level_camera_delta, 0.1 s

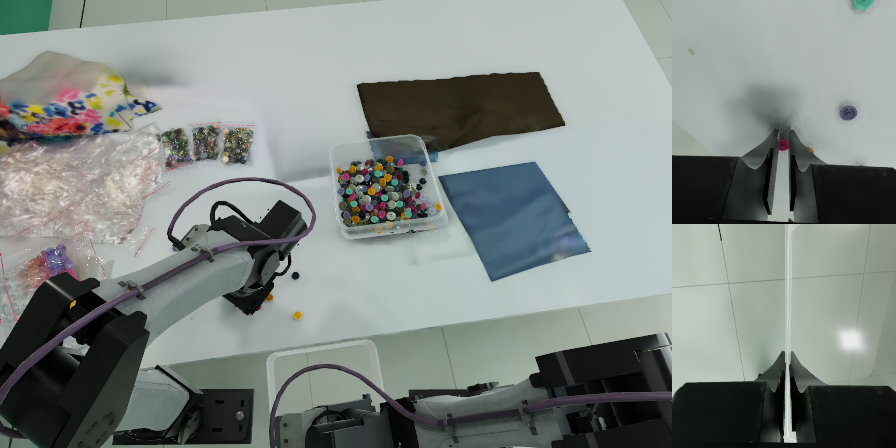R 22 828 20, -47 87 12, -9 -18 98, 2. L -139 778 208, -35 93 14, 53 7 85, 9. Camera 1080, 1 91 41, 100 -2 0

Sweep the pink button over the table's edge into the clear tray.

R500499505503500500498 L533502475496510494501
